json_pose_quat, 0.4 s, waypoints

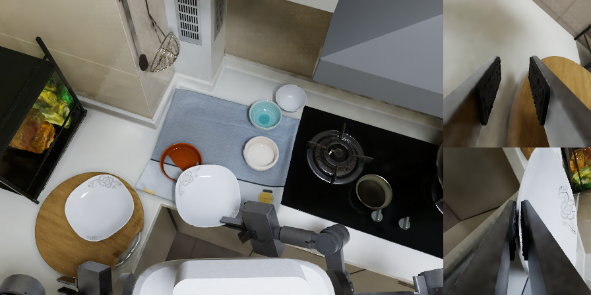R 273 -9 93, 31 79 -53, 60 28 75, 4. L 107 465 53, 26 86 -45, 86 0 50, 25. Camera 12 32 1244, 40 -3 -92, -2 -100 2
{"right": {"position": [0.273, -0.009, 0.093], "rotation": [0.022, -0.360, -0.799, -0.482], "gripper": 0.004}, "left": {"position": [0.107, 0.465, 0.053], "rotation": [0.177, -0.503, -0.686, -0.495], "gripper": 0.025}}

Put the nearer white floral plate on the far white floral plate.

{"right": {"position": [0.286, 0.126, 0.130], "rotation": [0.090, -0.295, -0.794, -0.524], "gripper": 0.000}, "left": {"rotation": [0.174, -0.503, -0.687, -0.495]}}
